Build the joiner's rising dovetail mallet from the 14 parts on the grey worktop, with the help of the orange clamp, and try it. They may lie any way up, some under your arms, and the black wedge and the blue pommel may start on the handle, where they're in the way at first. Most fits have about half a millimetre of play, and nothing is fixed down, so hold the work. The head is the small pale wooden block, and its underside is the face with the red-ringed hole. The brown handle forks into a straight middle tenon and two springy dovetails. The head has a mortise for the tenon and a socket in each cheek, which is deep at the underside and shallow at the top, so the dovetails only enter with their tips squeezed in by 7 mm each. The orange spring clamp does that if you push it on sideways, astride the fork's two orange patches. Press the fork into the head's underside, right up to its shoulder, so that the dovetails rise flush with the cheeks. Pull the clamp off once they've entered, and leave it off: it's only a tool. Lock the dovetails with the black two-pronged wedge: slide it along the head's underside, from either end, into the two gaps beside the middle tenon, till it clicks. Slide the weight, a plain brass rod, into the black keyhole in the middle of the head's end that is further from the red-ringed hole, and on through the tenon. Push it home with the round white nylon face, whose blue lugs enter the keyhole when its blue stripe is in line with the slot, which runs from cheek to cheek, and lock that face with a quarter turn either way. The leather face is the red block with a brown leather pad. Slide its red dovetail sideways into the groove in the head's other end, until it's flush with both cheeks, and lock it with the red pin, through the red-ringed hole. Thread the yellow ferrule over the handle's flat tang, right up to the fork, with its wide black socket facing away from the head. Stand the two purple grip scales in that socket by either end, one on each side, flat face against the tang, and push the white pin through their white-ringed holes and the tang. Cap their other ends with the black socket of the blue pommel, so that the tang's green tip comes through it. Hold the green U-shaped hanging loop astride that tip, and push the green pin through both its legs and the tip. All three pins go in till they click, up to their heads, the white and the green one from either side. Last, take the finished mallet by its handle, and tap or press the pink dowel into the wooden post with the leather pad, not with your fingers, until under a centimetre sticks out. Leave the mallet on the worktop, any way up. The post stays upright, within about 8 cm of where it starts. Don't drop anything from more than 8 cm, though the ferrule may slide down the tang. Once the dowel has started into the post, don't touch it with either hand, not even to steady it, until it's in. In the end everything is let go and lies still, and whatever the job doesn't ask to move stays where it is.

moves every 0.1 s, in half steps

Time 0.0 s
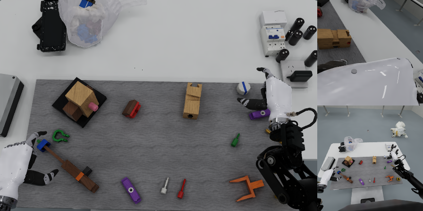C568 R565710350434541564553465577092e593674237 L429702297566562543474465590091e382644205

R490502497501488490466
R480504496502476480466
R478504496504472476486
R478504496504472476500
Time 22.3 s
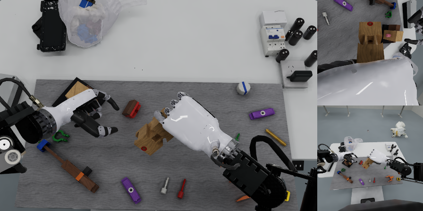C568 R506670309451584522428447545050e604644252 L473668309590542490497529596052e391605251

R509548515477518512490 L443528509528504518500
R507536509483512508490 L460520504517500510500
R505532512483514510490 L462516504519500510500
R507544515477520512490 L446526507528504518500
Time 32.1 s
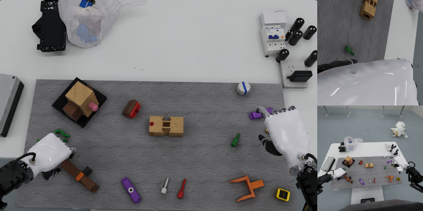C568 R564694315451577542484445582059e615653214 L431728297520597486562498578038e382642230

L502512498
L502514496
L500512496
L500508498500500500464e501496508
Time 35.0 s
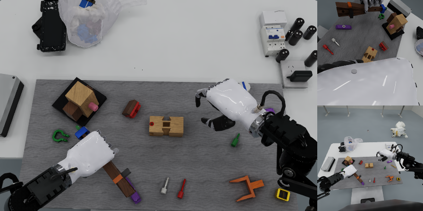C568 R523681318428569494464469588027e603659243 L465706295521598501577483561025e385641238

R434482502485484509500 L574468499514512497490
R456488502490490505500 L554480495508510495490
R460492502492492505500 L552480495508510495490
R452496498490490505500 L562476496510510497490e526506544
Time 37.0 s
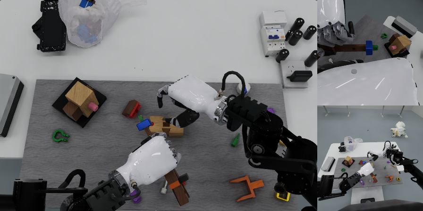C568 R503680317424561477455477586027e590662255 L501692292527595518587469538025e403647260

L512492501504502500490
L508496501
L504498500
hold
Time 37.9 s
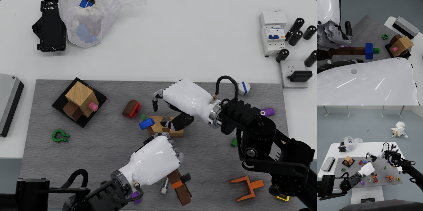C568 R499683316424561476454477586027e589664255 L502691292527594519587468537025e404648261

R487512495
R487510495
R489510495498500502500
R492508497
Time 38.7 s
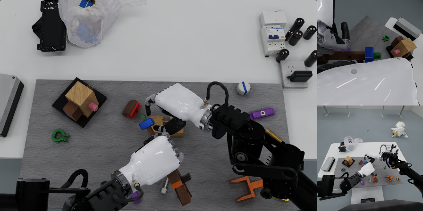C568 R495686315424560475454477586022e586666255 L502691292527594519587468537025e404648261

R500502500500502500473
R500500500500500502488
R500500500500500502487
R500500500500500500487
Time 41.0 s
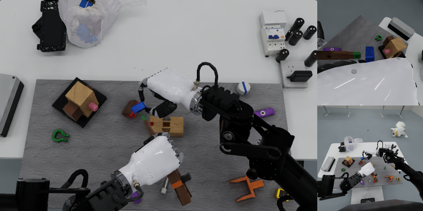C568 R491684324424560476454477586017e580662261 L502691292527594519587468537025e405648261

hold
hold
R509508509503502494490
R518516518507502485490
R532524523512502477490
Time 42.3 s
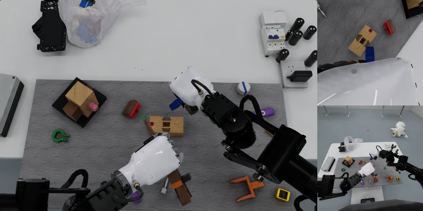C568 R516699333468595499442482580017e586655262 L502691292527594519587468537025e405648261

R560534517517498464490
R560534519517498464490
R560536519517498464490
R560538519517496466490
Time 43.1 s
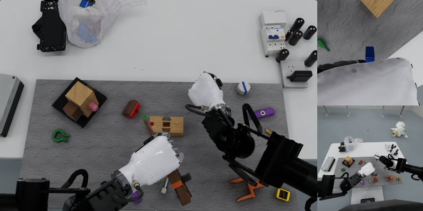C568 R537713340511598519433493574017e588650264 L502691292527594519587468537025e405648261

R540528514510498479490
R525532506506498483490
R523534510509496485490e485490513
R520534504505498487490e485486515
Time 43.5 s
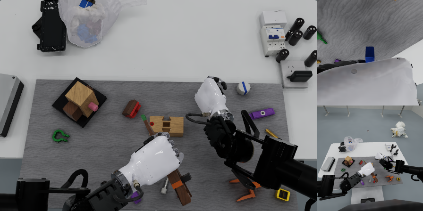C568 R543720342523594524431498573017e586650265 L502691292527594519587468537025e405648261

R511520507503500492490
R500522504
R500524500
R502516498
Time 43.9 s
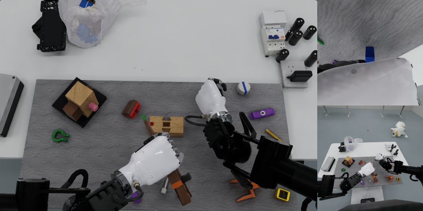C568 R544724343525593525432499573017e584651266 L502691292527594519587468537025e405648261

R500512500e491492507
R500514500e489490509
R498512502
R498514502
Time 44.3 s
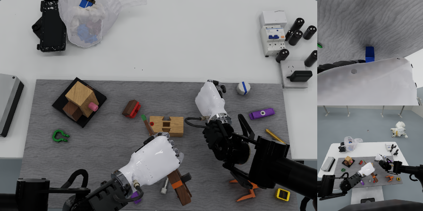C568 R544727343525593525431499573017e582651267 L502691292527594519587468537025e405648261

R500514500
R500510498
R500506498500498500515
R498502500500498500515
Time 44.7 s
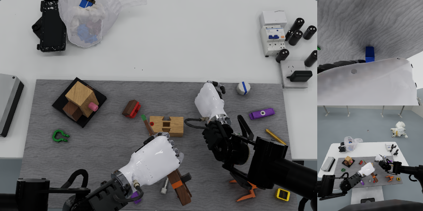C568 R544728343525593526431499573017e581651267 L502691292527594519587468537025e405648261

R500502500500500500512
hold
hold
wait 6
R496472496 L489480513485500491490
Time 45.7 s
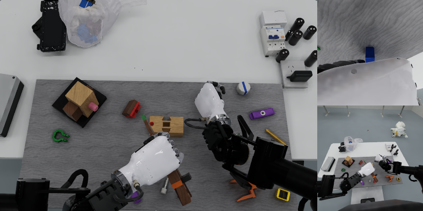C568 R544728342525593525431499572023e582651267 L503690292529595516587468537025e404647261

R493444493 L480460524472498484490
R489426491503496506513 L467458537477494486490
R489428485503494510513 L469468531481496486490
R493444485501494510508 L474478525485496489490
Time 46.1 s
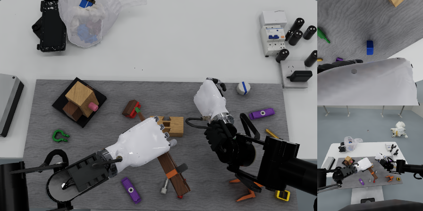C568 R541717340521594526429496571033e587645266 L499683296539592501583465544025e398641258

R490446479501490514500 L474482525485496489490
R483440469502486520500 L476480524482496484490
R487446473504486520500 L476484524485494485490
R487448473504486520500 L476490520483496486490
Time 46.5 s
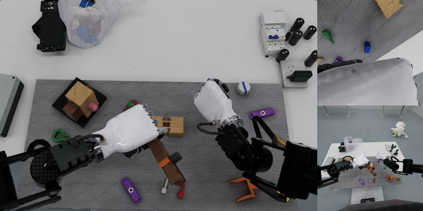C568 R538705334505596529424485563034e596638262 L495679300549586489577462551025e394638255

R485446465502484522500 L478490522480496482490
R487452473502488518500 L480494522485496487490
R489454473504488518500 L484496520487496485490
R483446465504484522500 L488494519484496479490
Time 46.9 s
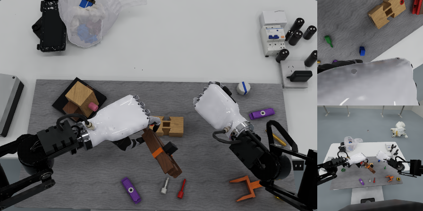C568 R534695327488594530421472554034e604634256 L492677304560577480571459557025e393638253

R489456471502486518500 L486500517487496485490
R489456471504486518500 L498498518486496483490
R483446465504484522500 L508490521484496479490
R487456471502488518500 L510494517486498483490
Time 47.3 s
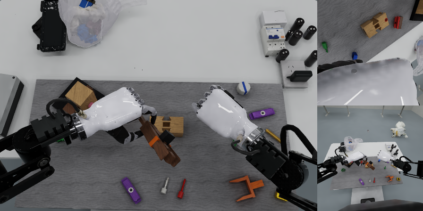C568 R530686321472591530420461545034e609630250 L492676307569568475565457562025e393641253

R489458471502488518500 L507498507493500493490
R483450463504484522500
R487456471504488518500
R487458469502488518500
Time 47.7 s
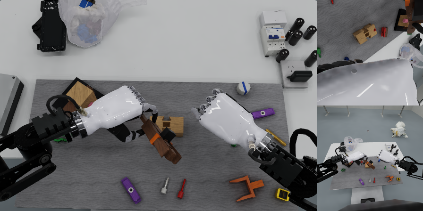C568 R526677315456585528423448536034e613628244 L493676308571565473564457564025e394642254

R483450463502484522500
R487458469504488518500
R487458469504488518500
R480450462504484522500
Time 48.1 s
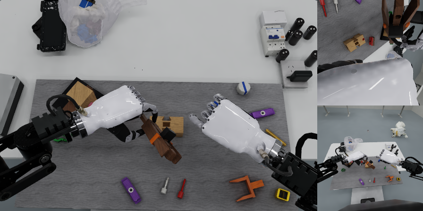C568 R523667307441577524428436527034e615626239 L493676308571565473564457564025e394642254

R485460471504486518500
R484470475501488514500
R482470478501490514500
R482472478501490514500
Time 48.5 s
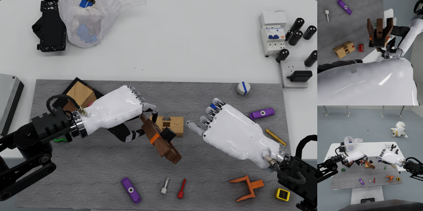C568 R519660302430569520434428520034e615626238 L493676308571565473564457564025e394642254

R486478481501492512500
R491486487503494508500
R489496493
R486504495500496502500
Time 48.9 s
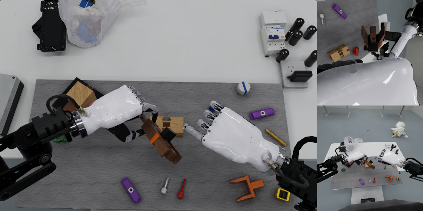C568 R516658300426565518437424517034e615627238 L493676308571565473564457564025e394642254

R484504498
R488504499
R490504499500498502500e498524502
R490504499e500526500
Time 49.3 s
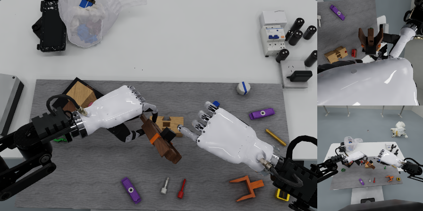C568 R514659300425564517438423516034e615629240 L493676308571565473564457564025e394642254

R490506499
R490504499
R494502499
hold
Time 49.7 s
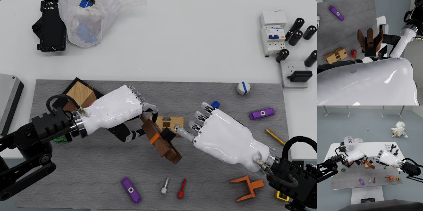C568 R512659300425564517438423516034e614632241 L493676308571565473564457564025e394642254

hold
hold
R490508501500500504500
R482516502
R480518502
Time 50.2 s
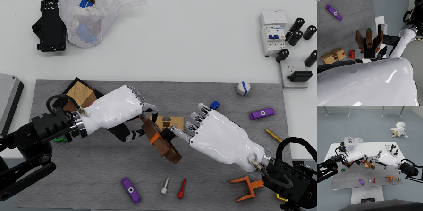C568 R510661300424562517439422515034e613634242 L493676308571565473564457564025e394642254

R484516501498502502500
R488514501
R488514501e494526503
R490512503e494526503
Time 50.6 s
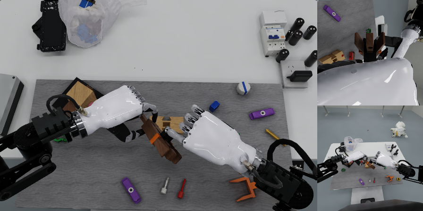C568 R507664300424562517440422517034e612638244 L493676308571565473564457564025e394642254

R490510503
R490510501
R494506501500500502464
R498502500500500502464
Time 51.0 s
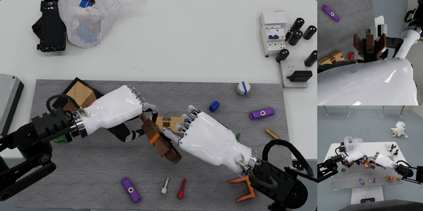C568 R506665301423561517441421516026e611640245 L493676308571565473564457564025e394642254

R500500502500500500478
R500500502500500500478
R500502500500500500478
R500502500
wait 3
R509496507
R515492515
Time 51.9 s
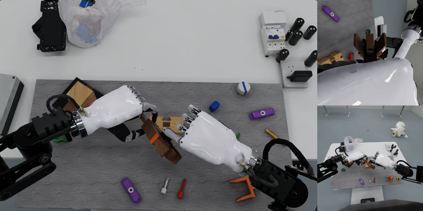C568 R506665301423561516441421516026e611640245 L493676308571565473564456564025e394642254

R522488520
R524488524
R520488522
R518490518
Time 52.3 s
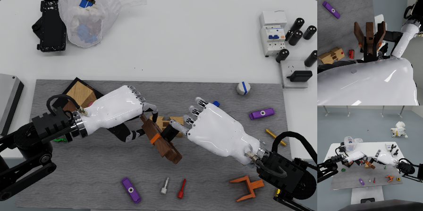C568 R510663305423561517441421517026e612638244 L493676308571565473564457564025e394642254

R513490515e505506489
R507492507e503512490
R509496505
R509496507
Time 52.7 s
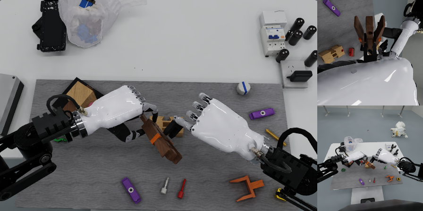C568 R512662306423561517441421517026e612639243 L493676308571565473564457564025e394642254

R511492511
R509490509
R507492505
R502496502e501508494
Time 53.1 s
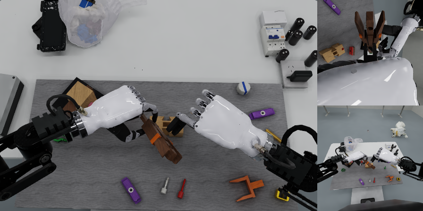C568 R513661308423561517441421517026e612638242 L493676308571565473564457564025e394642254

Re502508496
hold
hold
hold
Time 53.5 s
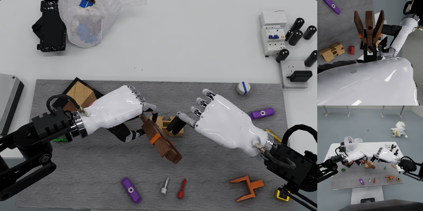C568 R513661308423561517441421517026e613639242 L493676308571565473564457564025e394642254

hold
R521520508490506497490
R540538518481512494490
R544556516475514490490
R535568507471514491490
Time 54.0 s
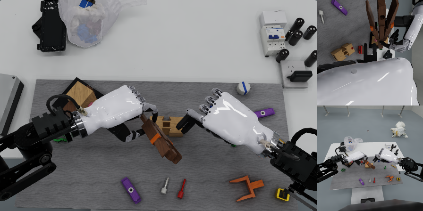C568 R519669310427567514440427532026e614638240 L493676308571565473564457564025e394642254

R520548502479510494490
R510550497477510492490
R505562493469512491490
R499542492480508496490
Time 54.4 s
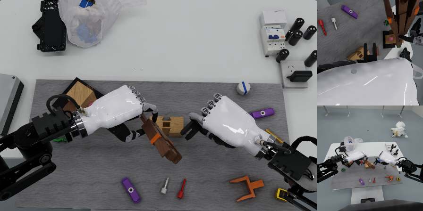C568 R522680310431572507439437549026e613639240 L493676308571565473564457564025e394642254

R493540491482508496490e494518505
R491560487471512491490
R491540489480508496490
R489540489482506496490
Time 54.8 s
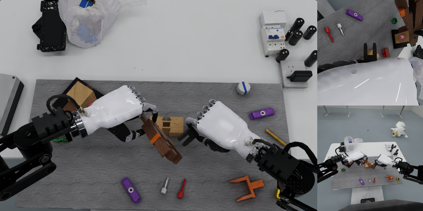C568 R521689308435576501440449562026e612642242 L493676308571565473564457564025e394642254

R491560487471512493490
R491544489479508494490
R489542491481506494490
R489558489473510492490
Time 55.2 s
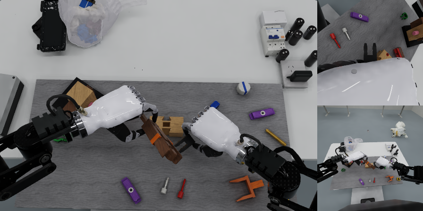C568 R520700306439579492443463574026e609645245 L493676308571565473564457564025e394642254

R489544491480508496490
R489544491480508496490
R489560489473512492490
R489546491479506494490
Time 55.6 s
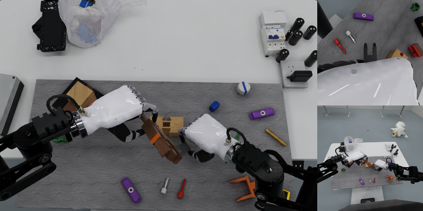C568 R518710304441579483447479582026e605650249 L493676308571565473564457564025e394642254

R487546491481506494490
R489560491475510490490
R489550489479508494490
R491542493486506495490
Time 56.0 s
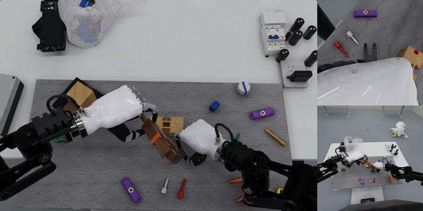C568 R516720302444579475452493587026e600654252 L493676308571565473564457564025e394642254

R493544493486506495490
R493538493488504497490
R496530496494502499490
R498528496
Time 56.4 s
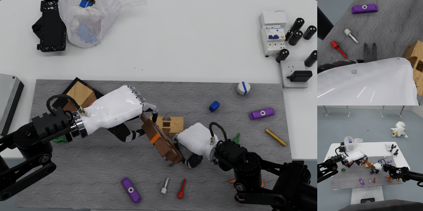C568 R515727302444578472454499589026e597657254 L493676308571565473564457564025e394642254

R498526496
R500516498
R500514498
R500514498
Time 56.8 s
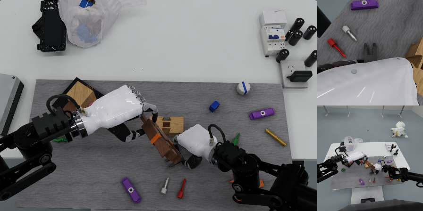C568 R515730302445578472454499589026e596658253 L493676308571565473564457564025e394642254

R498516496
R498516498
R498516498
R500512498
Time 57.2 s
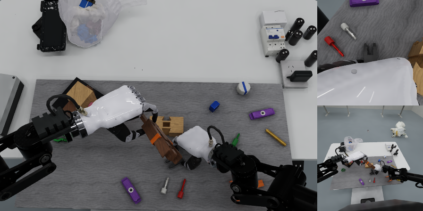C568 R515733302445578472454500589026e595659253 L493676308571565473564457564025e394642254

R500506498500500500516
R500502498500500500516
R498502498500500500514
R498502498500500500505
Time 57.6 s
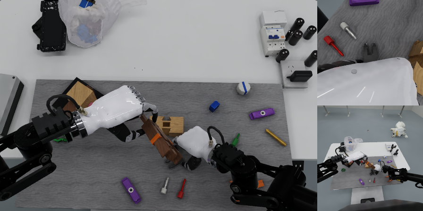C568 R515733301444578472454499589033e595659253 L493676308571565473564457564025e394642254

hold
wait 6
R509474505 L488496501486494495490
R517448508 L478494502471490491490
R533436509502498498517 L468494503467488489490
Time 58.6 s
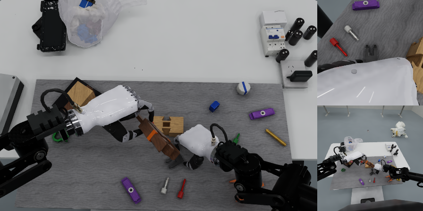C568 R517728301445578471453500589037e598656253 L490675308576557468559463572025e393641252

R542438500504496498517 L466496501467488489490
R551448487506496497509 L468500503469488489490
R556456479508494495500 L470502505471488491490
R546470482506494495500 L478502504479490494490
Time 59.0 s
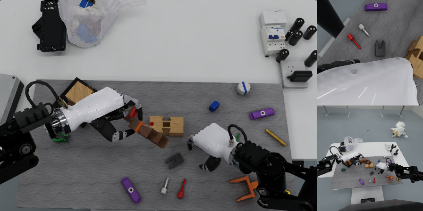C568 R527718298448581472450498587047e606648248 L485674308582543463550475583025e391641250

R546468480507494493500 L484502505482490496490
R550458475509492491500 L489504507477488494490
R552456475509492491500 L489506509477488494490
R539446482511490489500 L491508511478490496490
